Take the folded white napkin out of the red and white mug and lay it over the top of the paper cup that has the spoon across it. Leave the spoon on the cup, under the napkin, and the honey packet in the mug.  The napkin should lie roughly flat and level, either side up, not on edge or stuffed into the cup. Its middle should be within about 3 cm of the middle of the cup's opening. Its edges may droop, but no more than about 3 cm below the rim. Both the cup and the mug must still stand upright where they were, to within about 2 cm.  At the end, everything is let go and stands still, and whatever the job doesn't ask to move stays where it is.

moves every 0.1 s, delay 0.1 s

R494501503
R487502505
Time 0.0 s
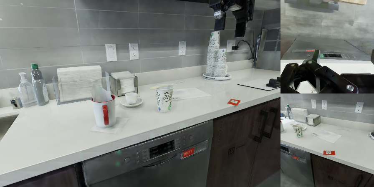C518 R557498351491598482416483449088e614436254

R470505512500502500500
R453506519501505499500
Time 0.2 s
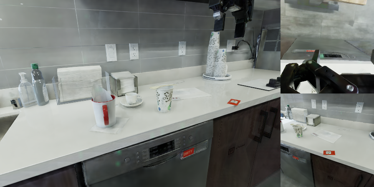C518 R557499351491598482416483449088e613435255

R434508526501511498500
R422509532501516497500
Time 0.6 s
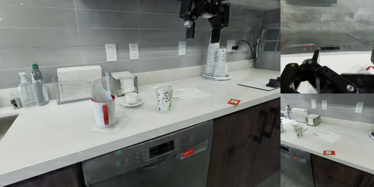C518 R540502357491599486410486458088e607432263

R416509537502529496500
R416508537502530496500
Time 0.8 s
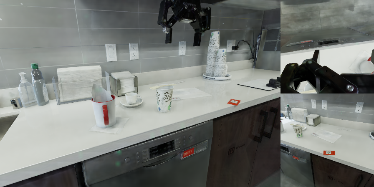C518 R528505362492599489405489470088e602430270

R417508538502530496500
R419508539502530495500
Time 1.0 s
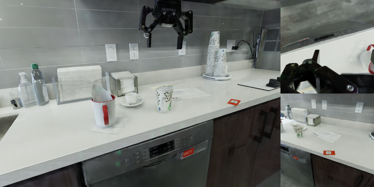C518 R516506365492599491402491485088e596429277

R421510542503530495500
R420512543503531494500
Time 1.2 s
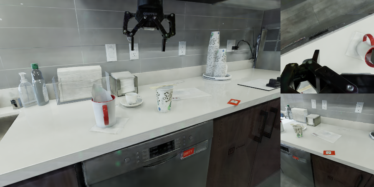C518 R504508370493600494400493500088e590430285

R419515542503530495500
R417517542503529495500
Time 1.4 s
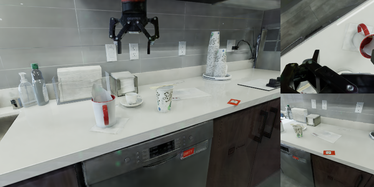C518 R494510374496600496401496515088e584431294

R419521539502524496500
R423523537501519497500
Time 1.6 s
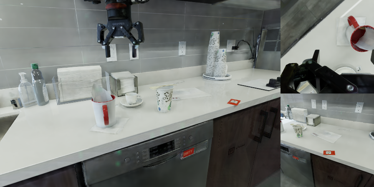C518 R483513379498600499404498529088e577435303

R436524531500513498500
R447522527499509498500
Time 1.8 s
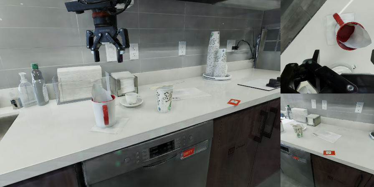C518 R472517384498600500407498537088e570440312

R463516521499505498500
R474510516499503498500
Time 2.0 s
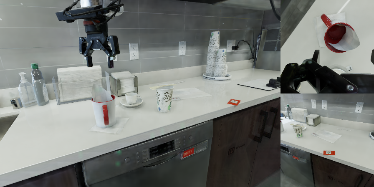C518 R464522387498600500409498541088e564445317

R485503510
R493498506
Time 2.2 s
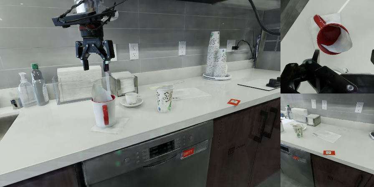C518 R460524389498600499409498541088e561449321

R497495504
R500494502
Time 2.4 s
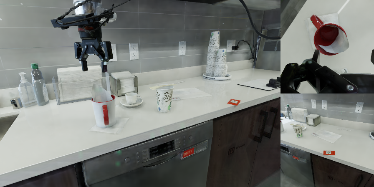C518 R459525390498600499409498542088e560450322

R501495501
R501496501
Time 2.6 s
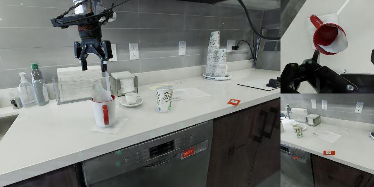C518 R459524390498600499409499542088e560450322

R500498501
hold
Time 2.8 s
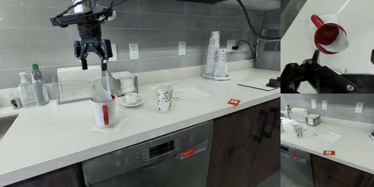C518 R459523390499600499409499542088e559451322

hold
hold
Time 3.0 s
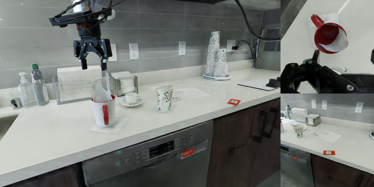C518 R459523390500600499409500542088e559451322

hold
hold
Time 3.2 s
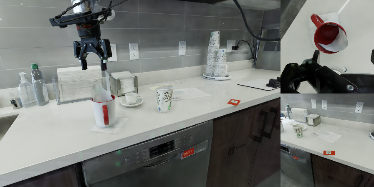C518 R459523390500600499410500543088e558451322

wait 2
R499506502500500500492
R497514504500501500492
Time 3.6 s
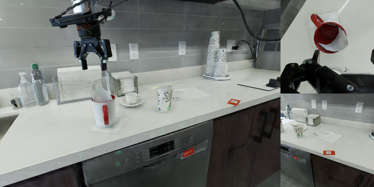C518 R459523390500600499410500543087e558451322

R494529507500502500475
R491541510501503500482
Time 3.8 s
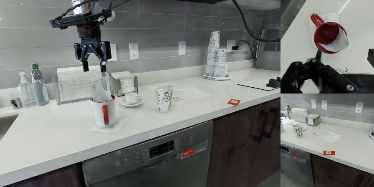C518 R459525390501600499410501543078e558452323

R489546510501503501471
R490546508501502502481
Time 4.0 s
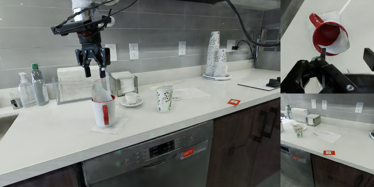C518 R458531391502600499410502544063e557454324

R493535505501501502486
R496525503
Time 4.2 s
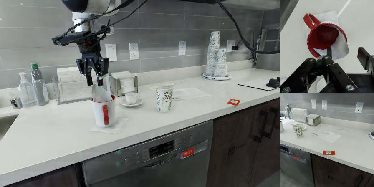C518 R457538392502600498411502545049e555456326

R498513502502500502484
R499506501502500502486
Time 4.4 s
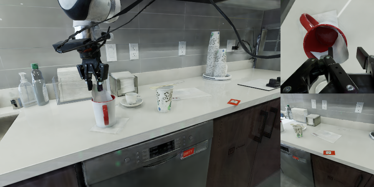C518 R457542393502600498411503545044e554458327

R500502500502500502473
R500501500502500502483
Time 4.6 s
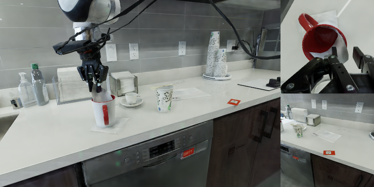C518 R456542393502600498411502545032e554458327

R500500500502500502468
R500499500502500502477
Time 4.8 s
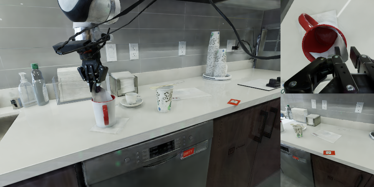C518 R456542393501600498411502545018e554458327

R502498499501501501486
R503497499
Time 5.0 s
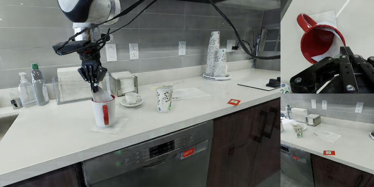C518 R456542393501600499411501545003e554458327

R503497499
R503496499
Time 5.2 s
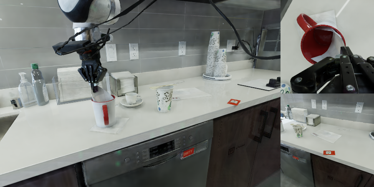C518 R456542393501600499411501546002e554458327

R503489499
R503482499
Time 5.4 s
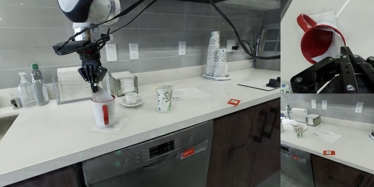C518 R456542393501600499411501546002e554458327

R503466499
R504453498
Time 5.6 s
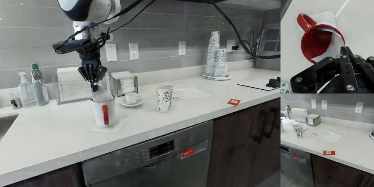C518 R456541393500600499411501546002e554457326

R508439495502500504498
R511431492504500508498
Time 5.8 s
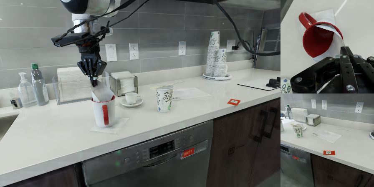C518 R456534394500600501411500546002e555456325

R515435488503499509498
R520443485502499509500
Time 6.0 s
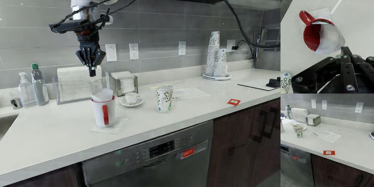C518 R455524394496600504412495546000e557453323

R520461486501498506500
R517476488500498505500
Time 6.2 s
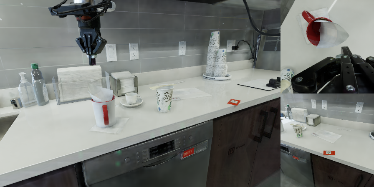C518 R457514393493600506412491547000e561448319

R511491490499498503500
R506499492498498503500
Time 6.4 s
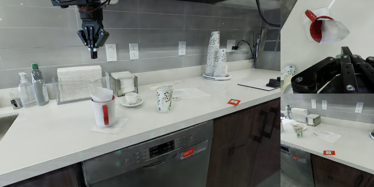C518 R460510392492599507412489547000e563445317

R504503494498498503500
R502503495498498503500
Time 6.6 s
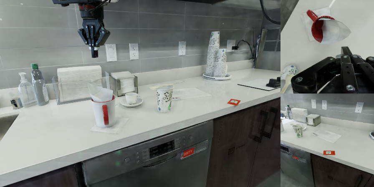C518 R460509392492599507412489547000e564445317

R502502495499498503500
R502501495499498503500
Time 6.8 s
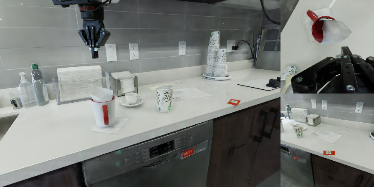C518 R460510392491599507412489547000e564445317

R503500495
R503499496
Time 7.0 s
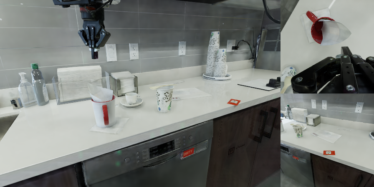C518 R460510392490599506412488546000e565444316

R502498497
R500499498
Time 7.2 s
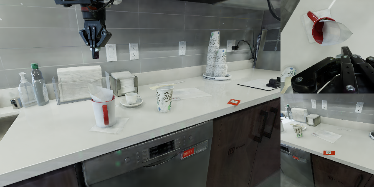C518 R461510391489599506412488546000e566443315

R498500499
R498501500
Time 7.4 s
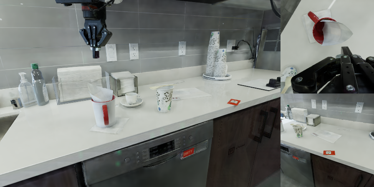C518 R461510391489599506412488545000e566443315

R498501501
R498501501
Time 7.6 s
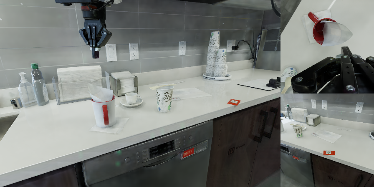C518 R461510390489599506412488545000e566443315

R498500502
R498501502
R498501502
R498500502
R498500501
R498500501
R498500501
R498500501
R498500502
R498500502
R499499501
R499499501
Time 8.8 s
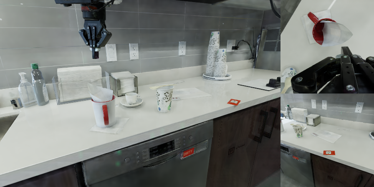C518 R461510390489599505412488545000e566443315

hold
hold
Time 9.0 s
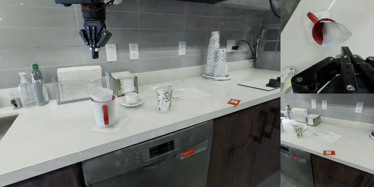C518 R461510391489599505412487545000e566443315

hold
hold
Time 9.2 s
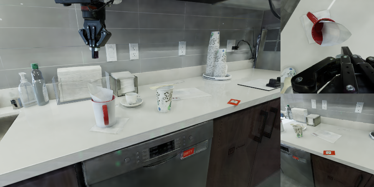C518 R461510391488599506412487545000e566443315

hold
R498508501500500499514
R496516502500500499513
